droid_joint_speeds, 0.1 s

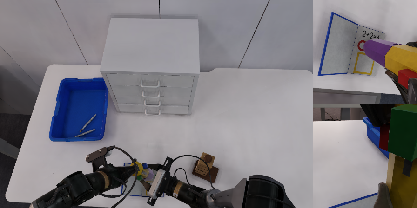R joints 71 108 -30 11 -59 -15, 167 89 174, 43 86 -26, 90 -41 13, 44. L joints -51 53 -36 2 46 -72, 148 133 240, 32 -37 -87, 26 -85 46, 0. Camera 1 7 1014, 46 4 -89, 2 -100 -4

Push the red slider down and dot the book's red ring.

[0.00, 0.11, 0.01, -0.02, -0.11, 0.02, 1.00, 0.03, 0.01, 0.09, -0.02, -0.10, 0.04, 1.00]
